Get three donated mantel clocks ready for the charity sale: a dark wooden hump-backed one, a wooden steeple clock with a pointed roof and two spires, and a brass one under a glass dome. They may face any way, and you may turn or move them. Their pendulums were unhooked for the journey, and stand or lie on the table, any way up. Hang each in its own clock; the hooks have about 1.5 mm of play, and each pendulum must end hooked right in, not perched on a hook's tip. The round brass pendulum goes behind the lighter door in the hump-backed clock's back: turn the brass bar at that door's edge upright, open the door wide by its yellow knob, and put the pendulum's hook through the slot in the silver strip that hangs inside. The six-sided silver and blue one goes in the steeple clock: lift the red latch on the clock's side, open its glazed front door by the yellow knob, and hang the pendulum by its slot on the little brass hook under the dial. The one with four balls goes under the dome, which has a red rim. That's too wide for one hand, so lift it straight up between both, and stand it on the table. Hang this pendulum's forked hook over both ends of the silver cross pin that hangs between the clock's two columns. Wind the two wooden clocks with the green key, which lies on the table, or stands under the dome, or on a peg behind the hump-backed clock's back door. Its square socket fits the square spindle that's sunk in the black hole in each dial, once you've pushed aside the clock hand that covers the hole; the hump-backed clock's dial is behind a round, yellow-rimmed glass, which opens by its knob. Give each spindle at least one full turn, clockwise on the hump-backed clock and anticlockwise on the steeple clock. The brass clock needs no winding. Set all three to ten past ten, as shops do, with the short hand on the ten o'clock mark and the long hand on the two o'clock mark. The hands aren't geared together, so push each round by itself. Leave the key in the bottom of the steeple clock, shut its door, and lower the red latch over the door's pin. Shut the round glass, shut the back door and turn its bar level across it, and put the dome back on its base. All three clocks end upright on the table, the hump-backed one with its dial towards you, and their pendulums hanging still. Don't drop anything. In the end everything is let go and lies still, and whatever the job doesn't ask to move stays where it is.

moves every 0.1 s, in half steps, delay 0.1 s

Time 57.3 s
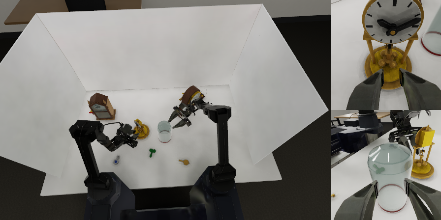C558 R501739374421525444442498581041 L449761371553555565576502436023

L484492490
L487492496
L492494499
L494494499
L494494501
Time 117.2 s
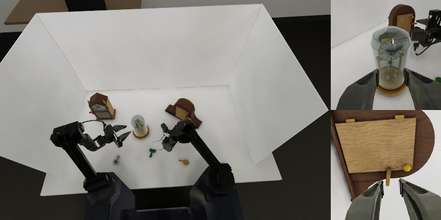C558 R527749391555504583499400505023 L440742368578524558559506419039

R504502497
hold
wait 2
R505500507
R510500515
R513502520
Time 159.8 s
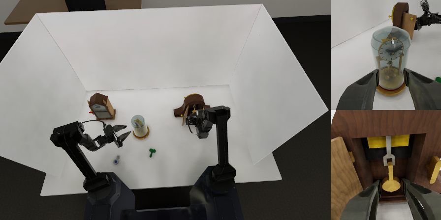C558 R541755414487527596599497514031 L440742368578524558559506419039

hold
R500498500502500502490
R498496500
R498496500
hold
R498498502
hold
R498500502
R498500502
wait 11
R500502502
hold
R498502502
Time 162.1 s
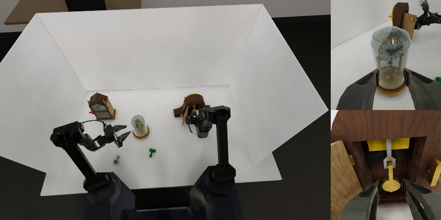C558 R541755415487525596599498514031 L440742368578524558559506419039

hold
R500502502
R500502502
R501502504
R499502504
R499502504
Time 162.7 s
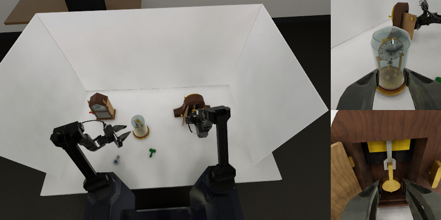C558 R541755416487525596599498514031 L440742368578524558559506419039

R498504502
hold
hold
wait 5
R501500506
R502498510502498498490
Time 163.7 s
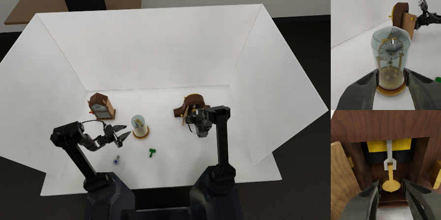C558 R541755416487526596599498514031 L440742368578524558559506419039

R501500506
R503500504
R503502504
R503506504
R502508502
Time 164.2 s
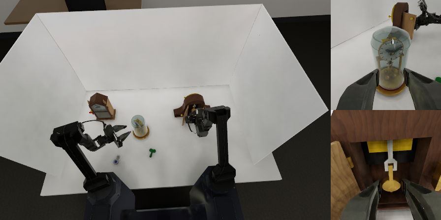C558 R541755417486525596599498515031 L440742368578524558559506419039

R502506502
hold
hold
hold
hold
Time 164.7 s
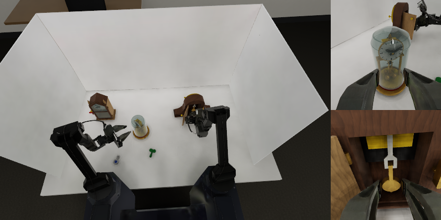C558 R541756417486525596599498515031 L440742368578524558559506419039

R502500502500502498514
R502500502500502500513
R500500500500500500509
hold
hold
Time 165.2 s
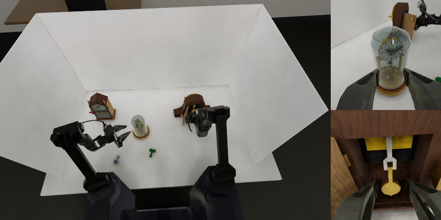C558 R541756418486525596599497515043 L440742368578524558559506419039

hold
R502500486
R502500473
R503502467
R502502473
